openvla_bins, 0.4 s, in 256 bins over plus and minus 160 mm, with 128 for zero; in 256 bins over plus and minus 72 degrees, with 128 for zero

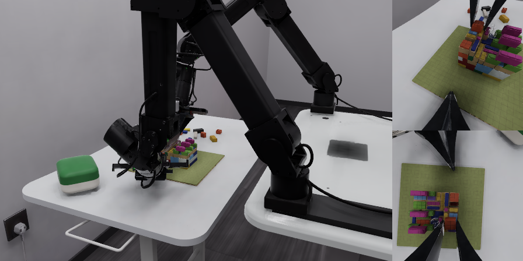R -64 15 965, -16 99 -6, -93 -13 33, 19. L -104 101 882, -1 25 97, 100 -2 1, 0. Camera 409, 0 -94 -34

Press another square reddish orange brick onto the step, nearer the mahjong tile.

129 122 126 128 128 128 73 128 128 128 128 128 128 0
